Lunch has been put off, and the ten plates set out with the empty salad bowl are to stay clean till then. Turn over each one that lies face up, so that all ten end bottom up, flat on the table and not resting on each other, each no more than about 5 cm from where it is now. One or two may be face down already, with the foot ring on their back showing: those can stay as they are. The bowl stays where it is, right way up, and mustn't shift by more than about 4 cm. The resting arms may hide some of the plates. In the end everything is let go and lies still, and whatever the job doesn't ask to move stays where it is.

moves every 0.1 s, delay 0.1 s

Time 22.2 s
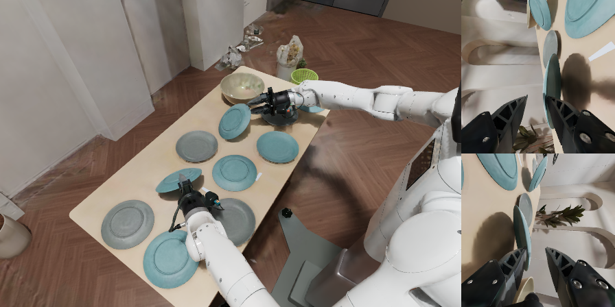C550 R518676462404524488477403497047e637632419 L457675369459523588510597479047e530637253

R515520500502500485508 L504519484486500494508
R515528500503500478500 L504527485479499491500
R506529499503499478500 L501528493480500491500
R498531499503499480500 L497530499482500492500
R492525497502499487500 L496528503487500494500
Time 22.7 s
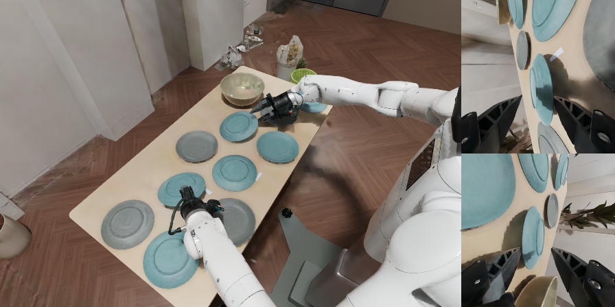C550 R525691463417555490445416493055e639630421 L459690363465554576523584451055e528634251

R490520496501499492500 L496522505492500497500
R493514497500500496500 L496515502496499499500
R494507496 L497508501
R496502497 L497503500
R497500497 L498500500
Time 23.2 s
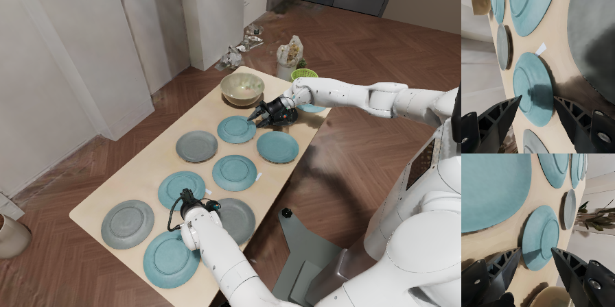C550 R523700463424565491436424492055e632630420 L459700364467564569527577442055e526636258

R497500497
R497500497
R498499497
R498499497
R498500497
R498500497
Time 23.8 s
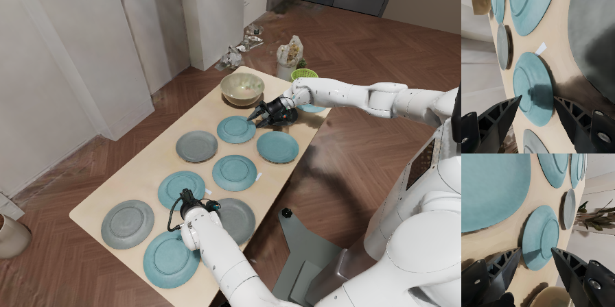C550 R523700463424564491436423492055e632630420 L459700364467564570527577442055e526636258

R499500498
hold
hold
R507498500 L502498494
R514497501 L505497488
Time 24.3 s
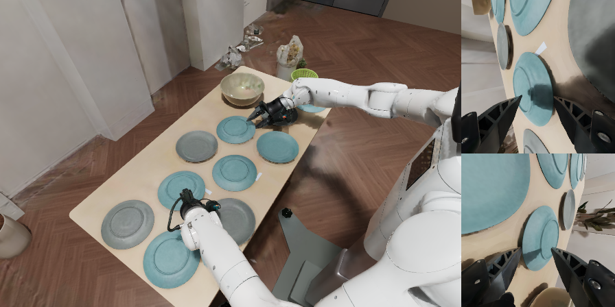C550 R523699461424564490437423492055e635629420 L459700363467564570527577442055e527634255

R531488507 L510488476499501500500
R541478509501502499500 L515479467
R552478509501517498500 L523476455498510500500
R558481504501531497500 L531478449497519499500
R565493490499533495500 L532484443497522500500
